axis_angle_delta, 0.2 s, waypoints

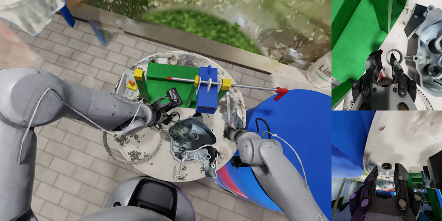R 452 -229 15, 41 11 -91, -25 97 0, 44. L 454 32 19, 45 -49 -74, -74 -67 0, 19. Camera 233 -4 805, 27 8 -96, 28 -96 0

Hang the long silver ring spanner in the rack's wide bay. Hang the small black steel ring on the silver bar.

right position: 0.0 0.0 0.0; rotation: 0.17 -0.30 0.94 0.1; gripper: 4.0
left position: -0.1 -0.2 0.0; rotation: -0.82 0.43 -0.37 0.2; gripper: 1.6
